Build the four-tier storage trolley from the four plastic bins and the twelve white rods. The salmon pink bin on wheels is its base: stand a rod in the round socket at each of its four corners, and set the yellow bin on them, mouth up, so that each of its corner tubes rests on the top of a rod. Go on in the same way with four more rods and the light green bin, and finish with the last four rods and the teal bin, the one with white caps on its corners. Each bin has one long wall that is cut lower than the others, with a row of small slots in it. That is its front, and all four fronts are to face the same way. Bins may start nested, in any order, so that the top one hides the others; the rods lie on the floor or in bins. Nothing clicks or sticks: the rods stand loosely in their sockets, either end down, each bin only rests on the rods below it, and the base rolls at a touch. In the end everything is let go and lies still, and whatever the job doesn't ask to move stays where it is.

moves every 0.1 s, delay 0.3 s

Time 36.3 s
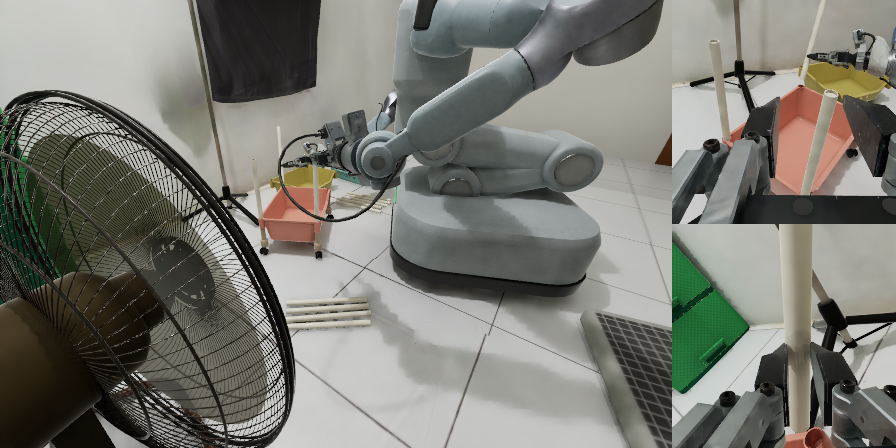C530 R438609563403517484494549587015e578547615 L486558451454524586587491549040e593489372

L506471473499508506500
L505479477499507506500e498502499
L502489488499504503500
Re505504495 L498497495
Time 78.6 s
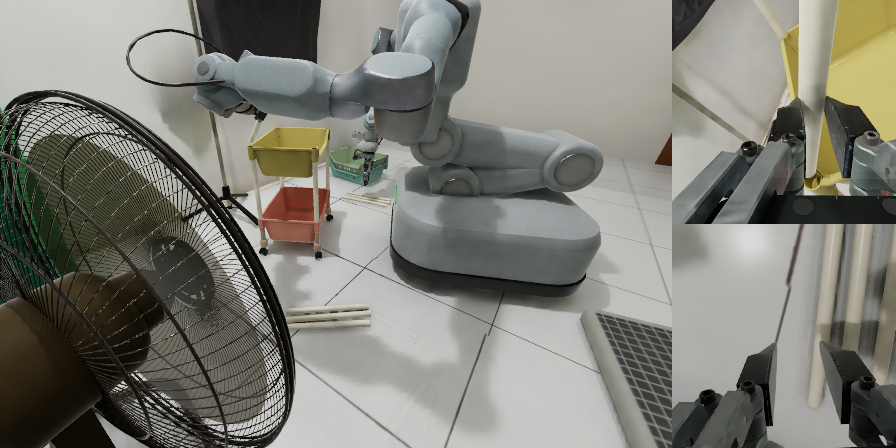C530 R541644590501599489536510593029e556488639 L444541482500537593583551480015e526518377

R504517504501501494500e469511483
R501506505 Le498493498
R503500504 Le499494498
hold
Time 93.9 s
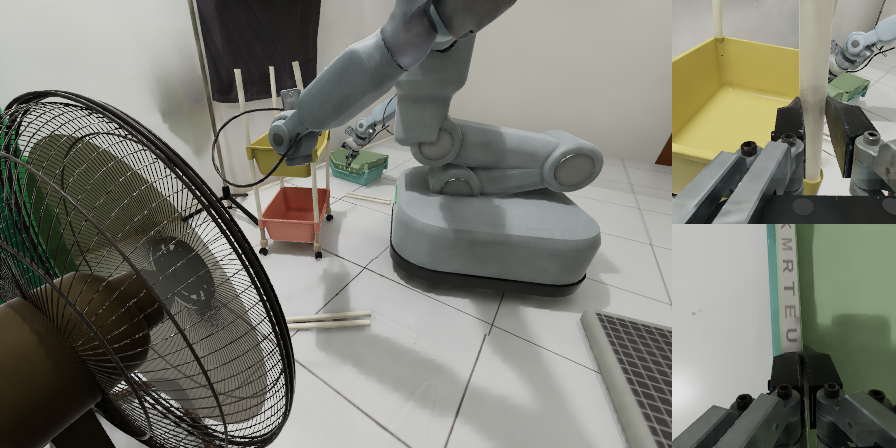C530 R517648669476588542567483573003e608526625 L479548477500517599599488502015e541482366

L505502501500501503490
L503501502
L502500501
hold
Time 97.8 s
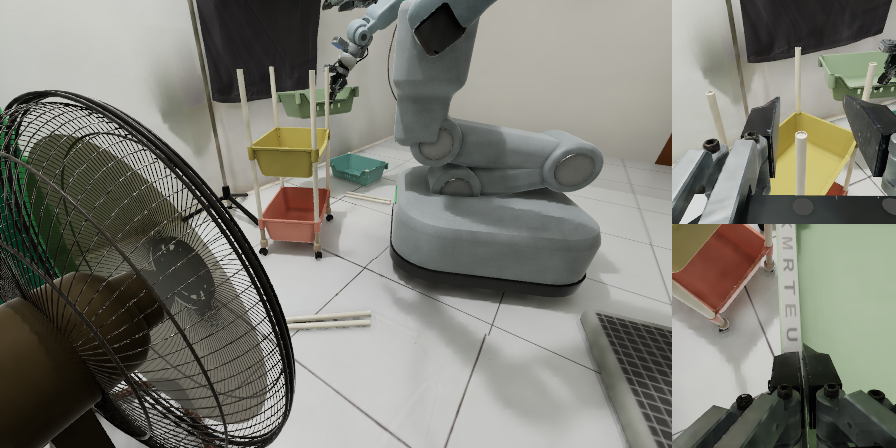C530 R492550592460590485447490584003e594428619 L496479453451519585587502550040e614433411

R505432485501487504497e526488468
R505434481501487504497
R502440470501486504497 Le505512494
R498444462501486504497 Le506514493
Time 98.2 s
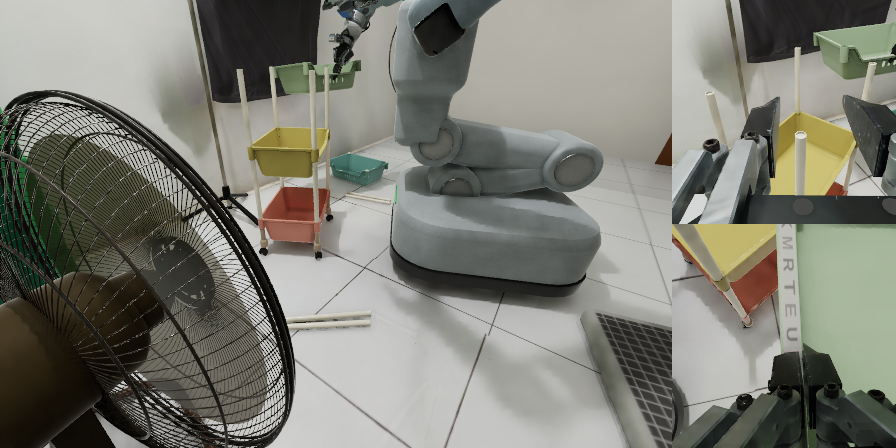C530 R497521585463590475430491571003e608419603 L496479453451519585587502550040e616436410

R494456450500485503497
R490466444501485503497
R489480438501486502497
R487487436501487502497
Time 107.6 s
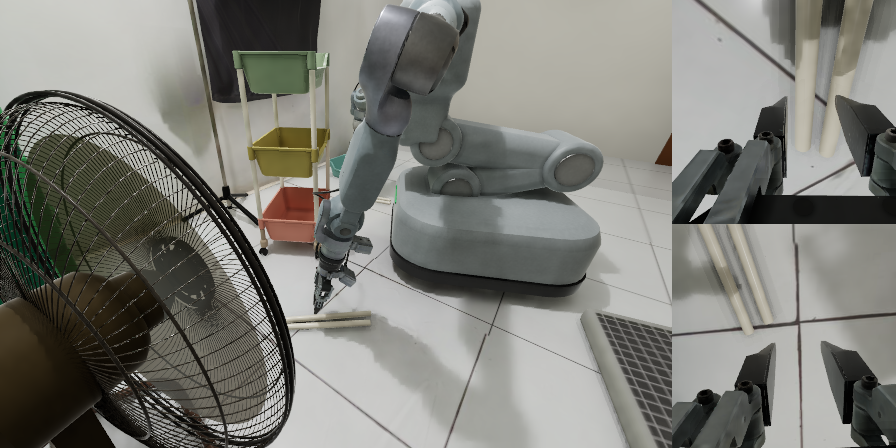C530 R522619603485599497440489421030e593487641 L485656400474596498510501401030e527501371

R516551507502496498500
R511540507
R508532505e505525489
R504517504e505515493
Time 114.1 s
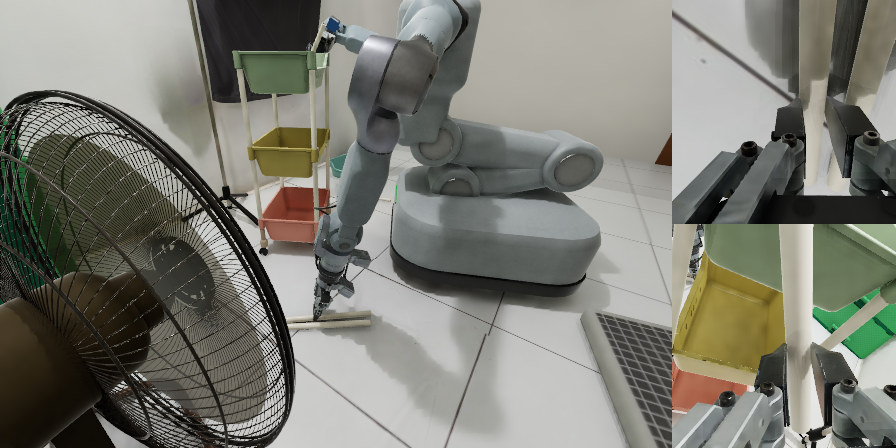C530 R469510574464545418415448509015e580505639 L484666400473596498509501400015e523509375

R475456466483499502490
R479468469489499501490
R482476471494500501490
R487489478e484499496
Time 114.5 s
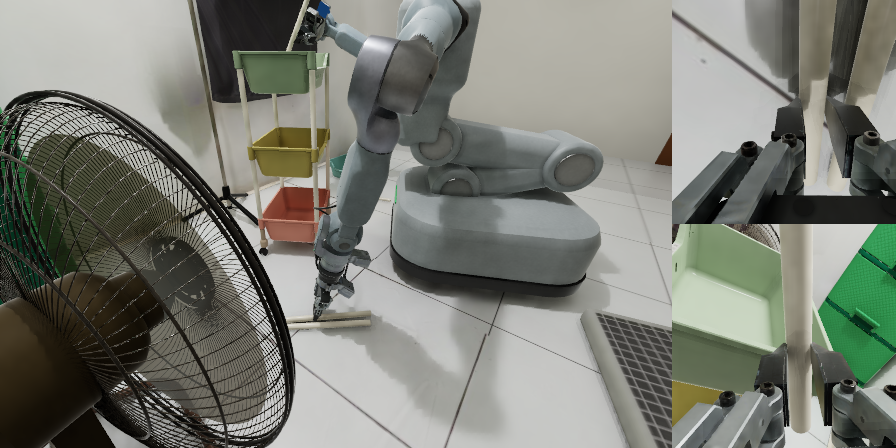C530 R458488561463522410417449522015e565512637 L484666400473596498509501400015e523509375

R492500483e492498499
R496503492
R499500497
R500498500
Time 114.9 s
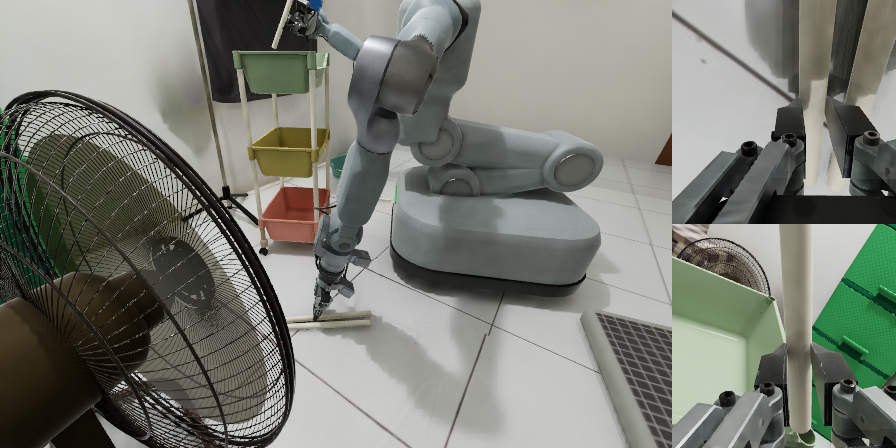C530 R452481550463515408417451526015e555515634 L484666400473596498509501400015e523509375

R500498501
R499498501
R499498501
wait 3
R492501504
R484502507
R488505504
R495506501
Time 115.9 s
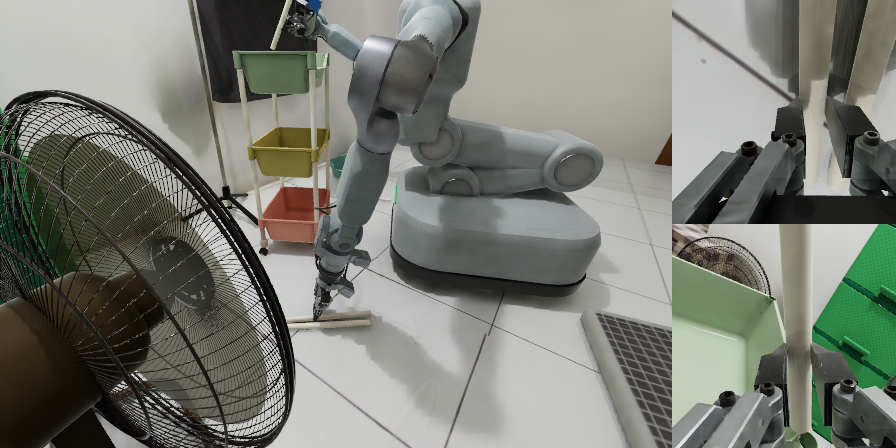C530 R450482549463514408417450526015e554515634 L484666400473596498509501400015e523509375

R500506499
R501507499e504496503
R502506499e505494504
R502504499500500498490
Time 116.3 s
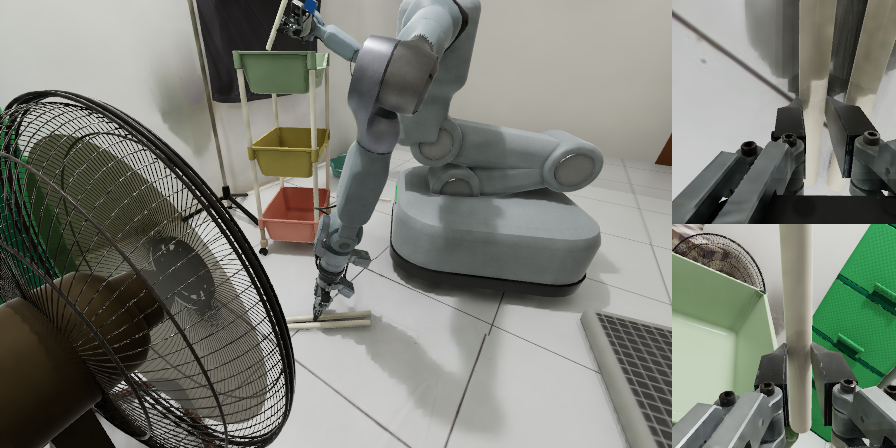C530 R447483551462514409418450526015e552515633 L484666400473596498509501400015e523509375

R501501498498500493490
R499500499496501489490
R495499501495502487490
R492500501495502485490
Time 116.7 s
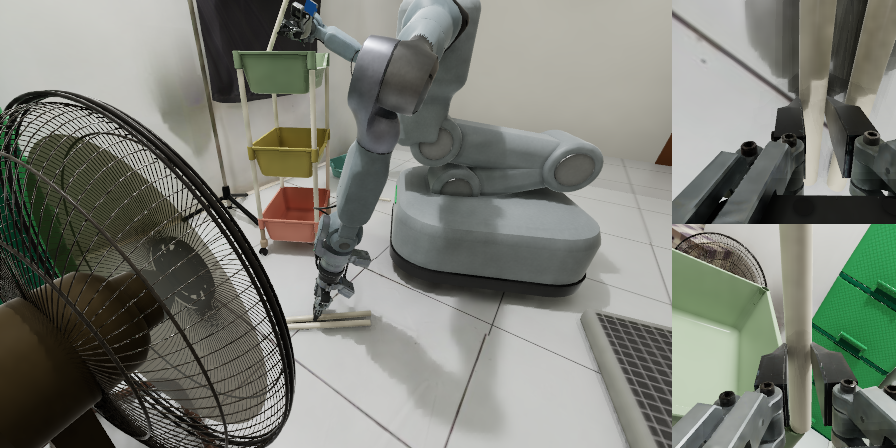C530 R447484551463515408416452527015e553514634 L484666400473596498509501400015e523509375

R491501502494502484490
R492502502494502486490
R493502502496502489490
R494502501497501490490
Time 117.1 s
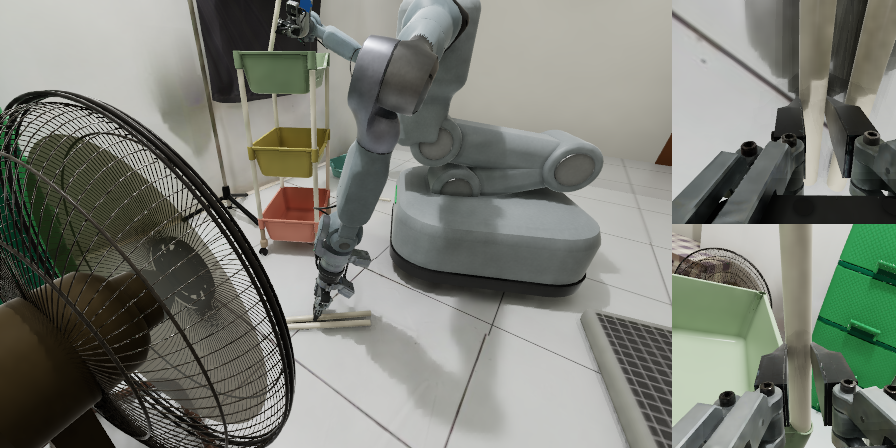C530 R445484551463515408410471532015e551513634 L484666400473596498509501400015e523509375

R494503501497501491490
R494504502496501491490e498493502
R494504501496501491490e499491503
R496504502499501495490
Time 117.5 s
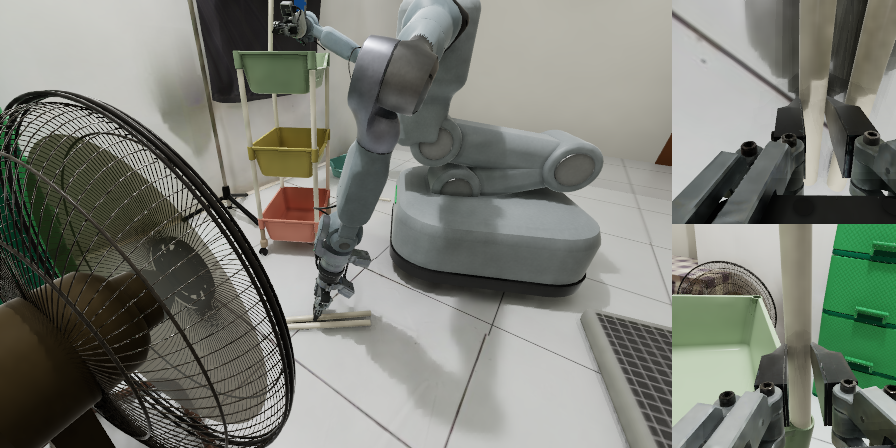C530 R442484552463516408407488535015e549513633 L484666400473596498509501400015e523509375

R499503500
hold
hold
hold
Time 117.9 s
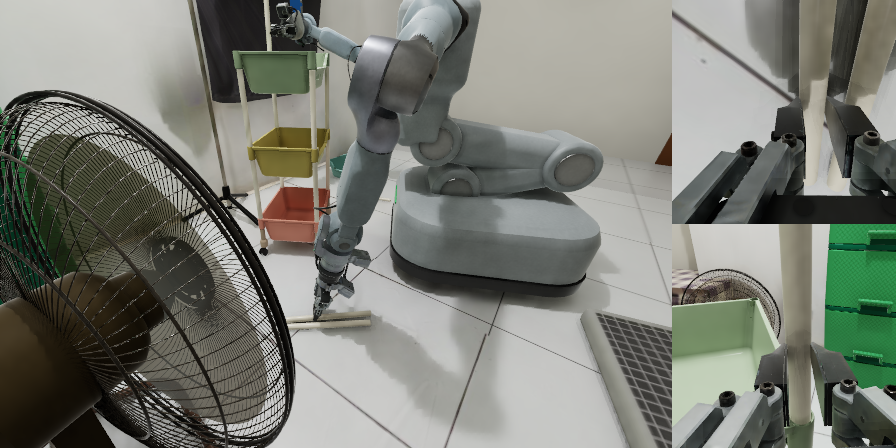C530 R440485553463515408407497537015e549511634 L484666400473596498509501400015e523509375

R500506500500500498490 L498489501
R499512500499500497490 L496478503
R499511500499500497514 L487462509503498499490
R499508500499500498505 L480453517506496497490
R500502501500500500523e503493503 L472443521510491496490
R500502501500500500518e503492504 L471439525514488494490
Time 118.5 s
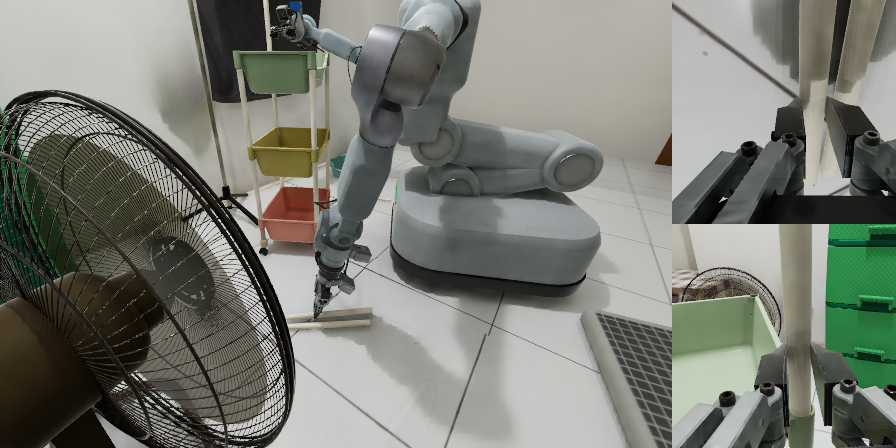C530 R440488553463516408407499537015e550511634 L485660400475597498510500400015e525504373

R500500503500500500513 L469437523514488494490
R501500504 L469437522513489495490
R508503512 L471437523512490495490
R513506519 L473436522511490496490
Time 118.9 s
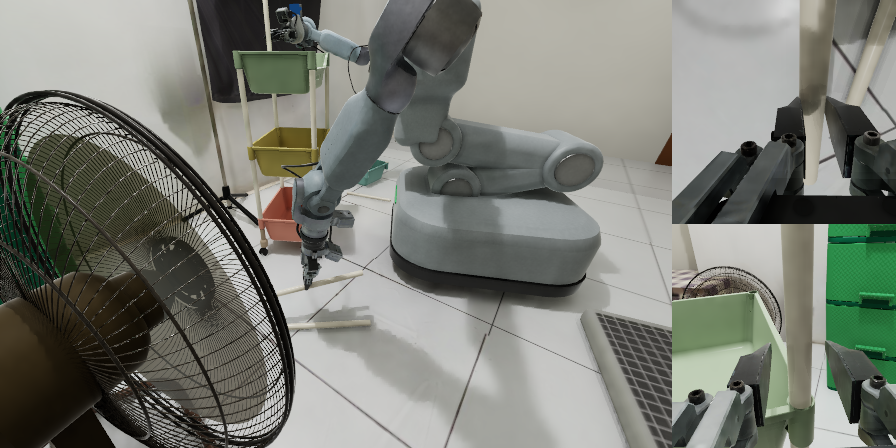C530 R440489553463516408407500537037e551510635 L478639407485598510524513404015e532492368

R522522522501501498500 L474436522511491497490
R530535522501502497500 L477436522511492497490
R536550519504505491500 L479435522511492497490
R537555517507509486500 L480435521510492498490
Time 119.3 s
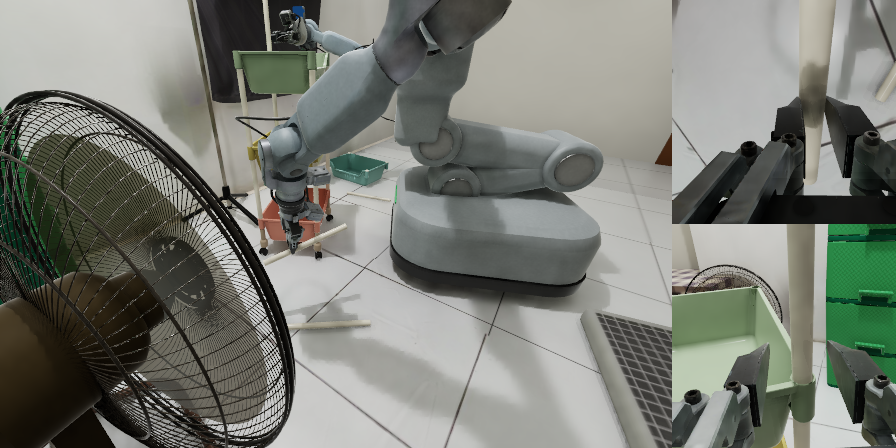C530 R444491559463516408407500537038e557508636 L469614416491597524541526412015e538486366

R539556513508510484500 L481435520510492498490
R540557511507510484500 L483435521510493498490
R541558510506510485500 L484435520510494498490
R541560511507509485500 L485435521510493498490
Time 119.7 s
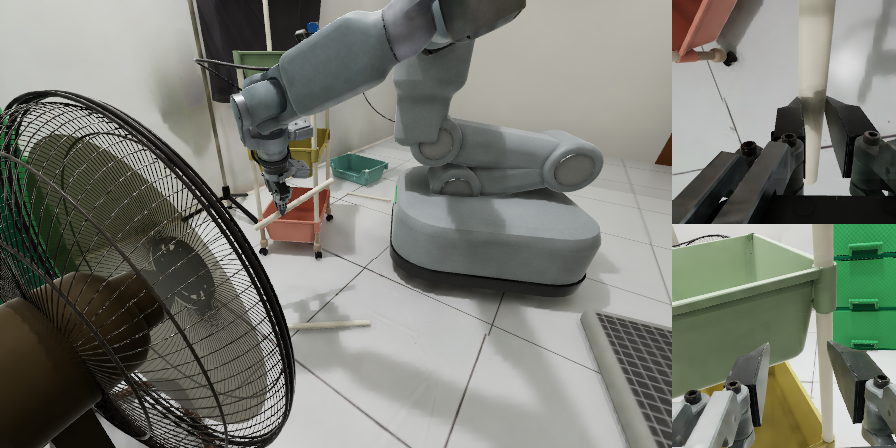C530 R457510568456527414413509548038e578499640 L463589425494592538554535423015e543484365

R541560511506509485500 L485435520510493499490
R541558511505509485500 L486435520510493499490e500496500
R542558512505509485500 L487436521510493499490e497497500
R541557512504509487500 L488438521510494498490
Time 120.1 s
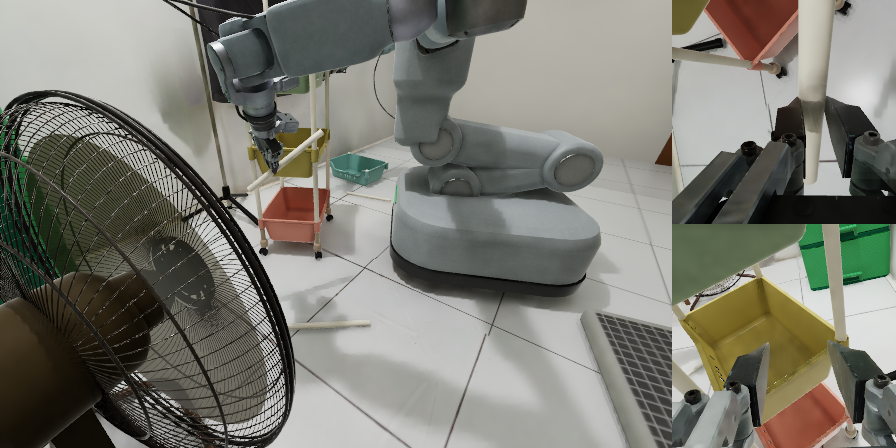C530 R472532574451544425424521562038e595478640 L459563434495586551563542435015e544484365

R541557512504509487496 L489438523511494498490
R541557512504509486500e495477495 L488436524511494499490
R541555513504509487500e492482497 L489436525512494499490
R542556513503510487500 L489436527513494498490
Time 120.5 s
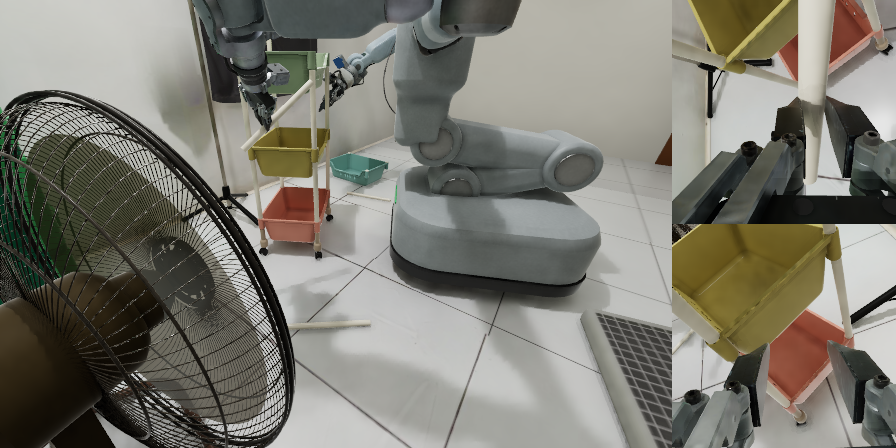C530 R487555581451558436438529573038e600463636 L455538443493577563571548448015e543484365

R542556513503510486500 L489439529513494498490
R542555513503510486500 L488439531514495498490
R542554512503510487500 L489441534515495498490
R542555513503510486500 L488442535516494498490
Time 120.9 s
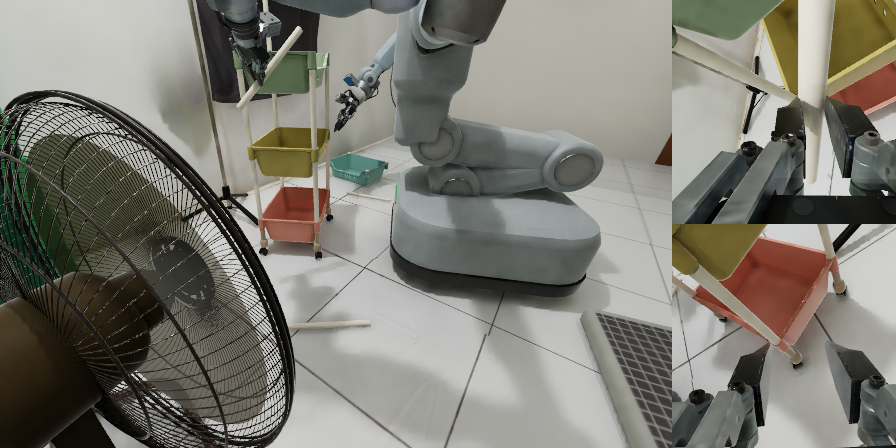C530 R503578587454570446455533583035e598458635 L451514454490566575577553464015e539486366

R542555513502510486495 L490448536518494497490
R542555514503510486495 L491454536519495496490e487510504
R544555514503511484500 L492467533516496496490e488511504
R543554513503512484500 L493475530515497496490
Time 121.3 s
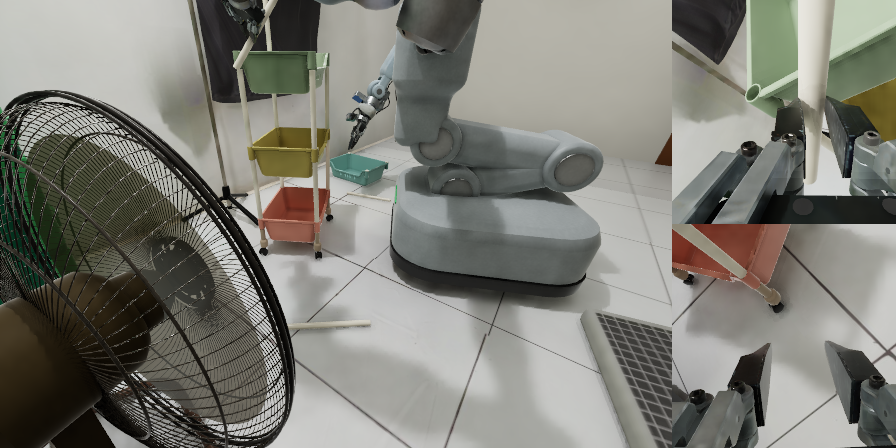C530 R519599592461581456474536590035e595461637 L447490469486547587582555483015e532488368

R543555513503512483500 L496488523509499498490
R544555512502512482500 L498499517503500499490
R541554512503513481500 L499501509
R540553513504514479500 L500501503
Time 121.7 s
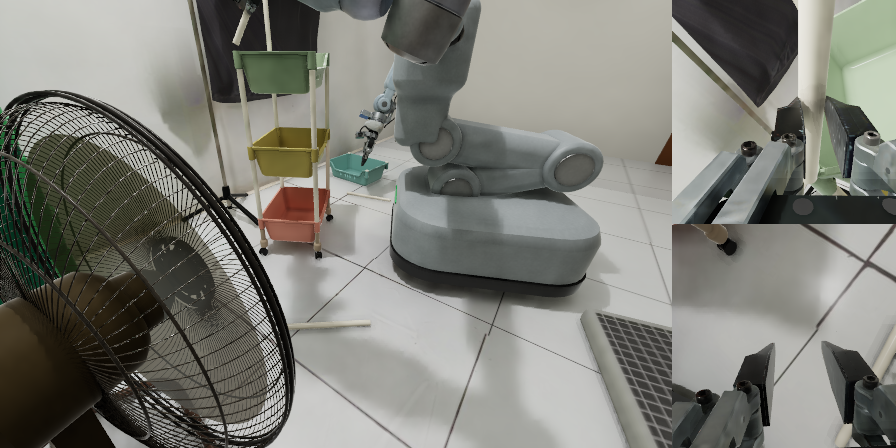C530 R535621598473590466497535594031e593472639 L443477481483528595585552500015e528491369

R532547509503513480500
R526542508502512482500
R513533507502508488500
R507528506502504493500
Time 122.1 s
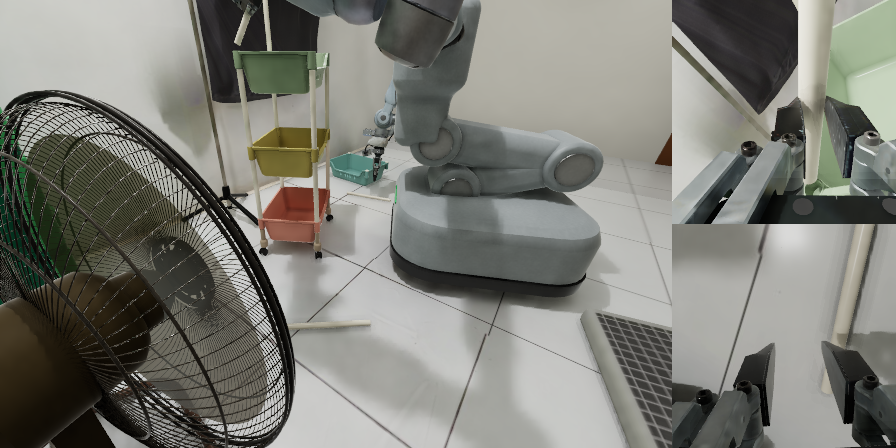C530 R550640602491596472521529593031e592485641 L443477485483526595586551501015e526492370

R502515503501502497500
R501505501
hold
hold
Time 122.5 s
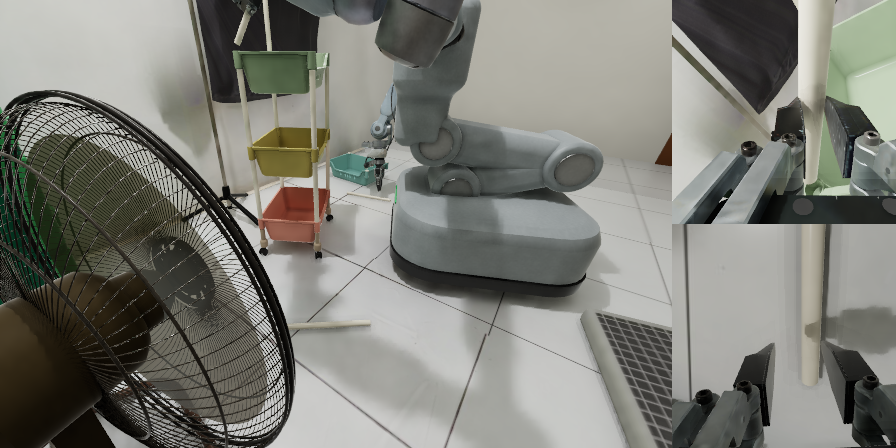C530 R558655604506597475537521590031e591499640 L442477485483526595586551501015e526492370

hold
R497508502 L496504498
R495517503 L492508497
R496519501 L493509497
R499518501 L496507498
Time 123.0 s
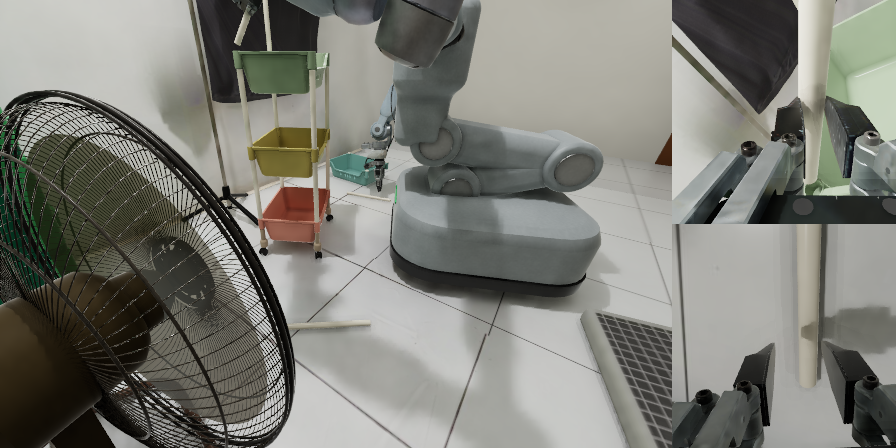C530 R558656604507597475538521590031e591501639 L442478485483526595586551501015e526492370

R500515501 L499505499
R501513500 L499505499
R501507500 L500504499
R501503499 L502502500500499499490
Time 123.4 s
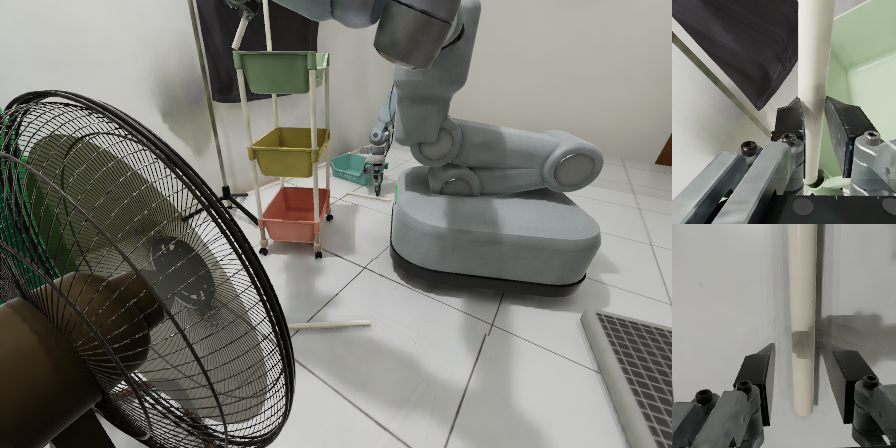C530 R557663605507597475538521590031e590507638 L441480484483526595586551501015e525492370

R500502499499500500482 L500501500501498494490
R500502498499500500482 L498500500502497489490
R501502499500500500480 L493499500502497486490
R501501499500500500489 L491498499502496485490
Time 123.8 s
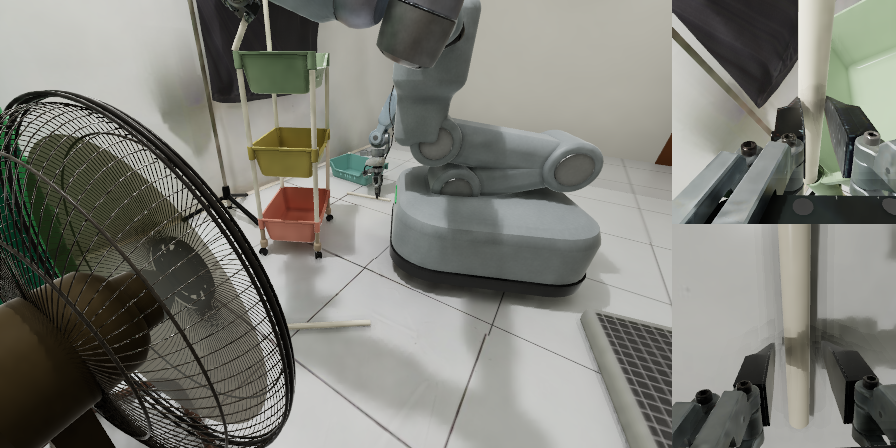C530 R557666605507597475538521590028e590510637 L440481484483526595587550502015e526492370

R501501499500500500492 L489499499503495484490
R501501499500500500492 L489500498503496485490
R501501499500500500492e494498502 L490500499502497488490
Re494498502 L492500498502497491490
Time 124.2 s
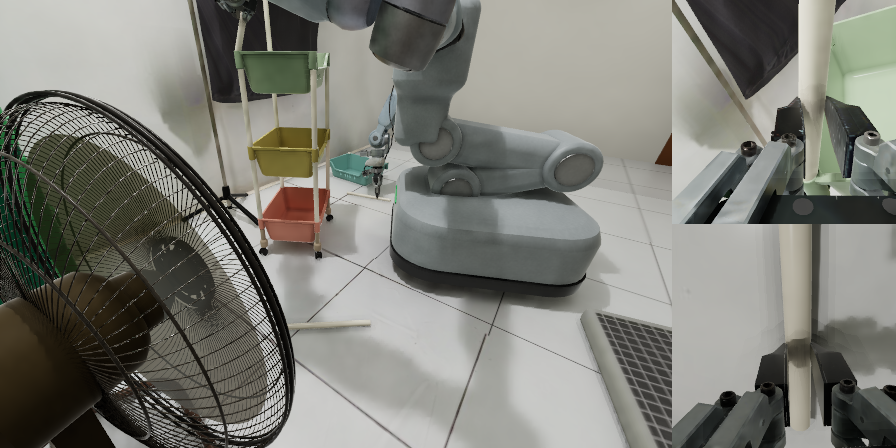C530 R557666605507597475538521590014e589510637 L438481484483527595595531508015e524493371

L493500498502497492490
L492502498502497491490
L492502499502498491490
L495500499501499495490
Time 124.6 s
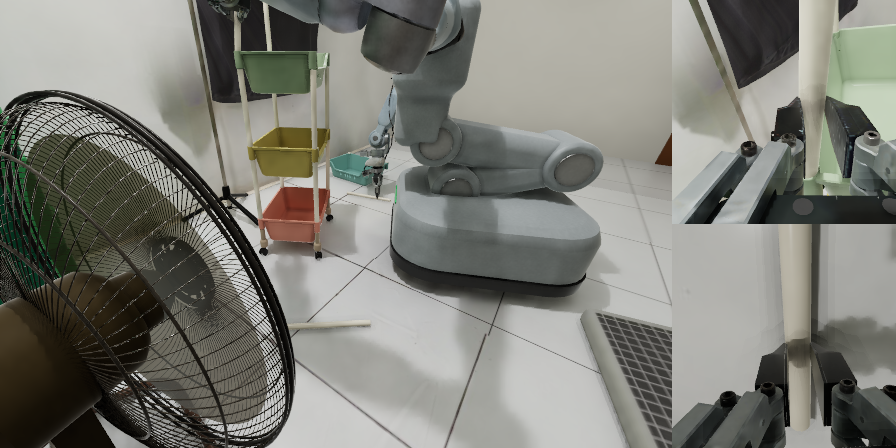C530 R557666605507597475538521590014e588510638 L435482483483528595598515513015e521494372

L498499499
hold
hold
hold
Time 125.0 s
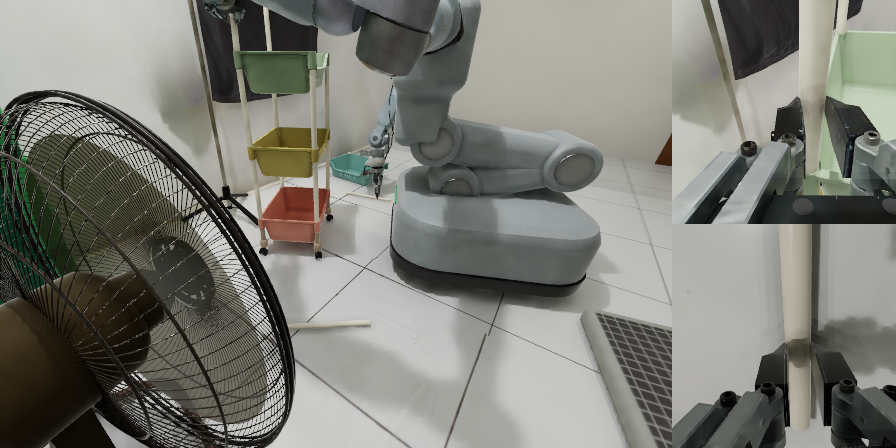C530 R557666605507597475538521590014e588509638 L432483483483528595599505516015e519494373

R499489498 L498504499501499499490
R497477497500500501490 L497510499501499497490
R487460494498499508490 L498512500500499497514
R478449490496498514490 L499507500500500499506
R477441486495497516490 L500503500500500500524
R476438482494497517490 L500502499500500500518
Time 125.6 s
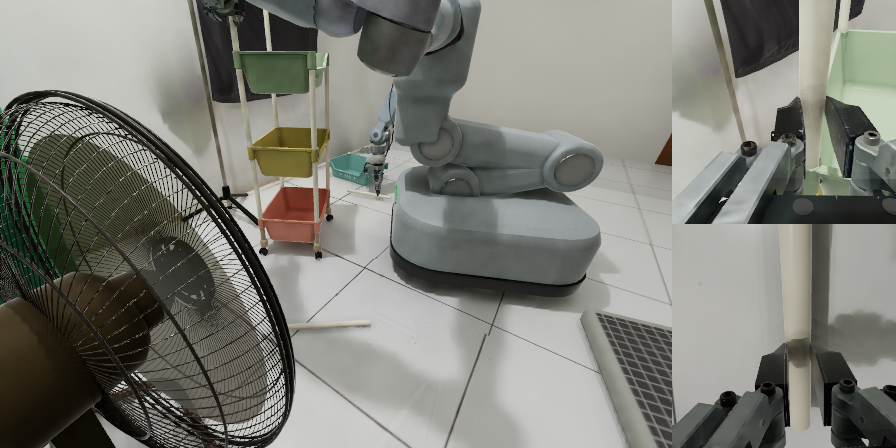C530 R556660605505597475538522590014e589504639 L432485483483527595599503517016e520495373

R475436481495497515490 L500501497500500500514
R476436482496496513490 L501500495
R475435481496496513490 L504504486
R474435482496497512490 L507508479
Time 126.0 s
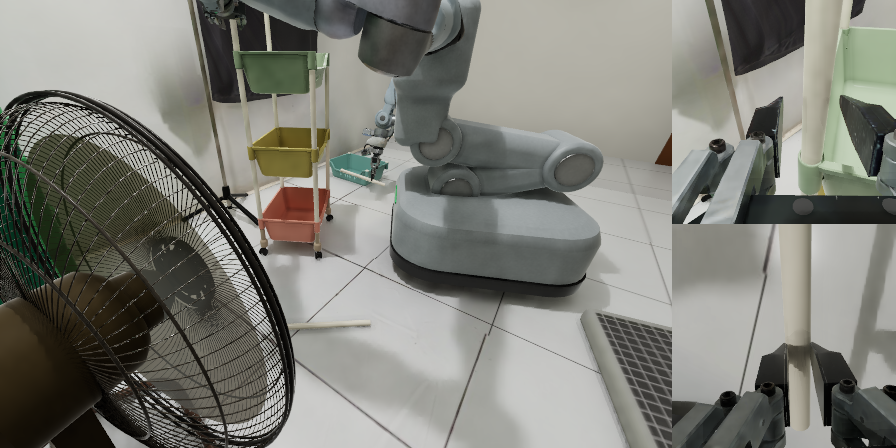C530 R546637601484594470529534590014e593483640 L432486483483527595599503517038e520495372

R476435482496496511490 L512525474
R475434482497496511490e498448483 L517539473
R475434483497496510490e498448480 L522554472497496494500
R478435481497496509490 L524558473495493491500
